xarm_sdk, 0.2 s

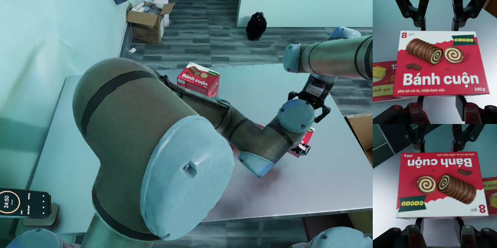R 463 -381 140, -34 25 -91, 60 80 0, 48. L 370 -313 140, 34 -25 -91, -60 -80 0, 48. Camera -111 8 884, 61 -1 -79, 0 -100 0
right.set_servo_cartesian([462.8, -380.9, 139.8, 179.9, -24.9, 143.5])
right.set_gripper_position(469)
left.set_servo_cartesian([370.3, -312.5, 140.1, 180.0, -24.9, -37.0])
left.set_gripper_position(465)

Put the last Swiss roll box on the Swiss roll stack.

right.set_servo_cartesian([470.1, -367.9, 148.5, 179.9, -25.0, 143.6])
right.set_gripper_position(472)
left.set_servo_cartesian([378.1, -299.7, 148.8, 179.9, -25.0, -36.4])
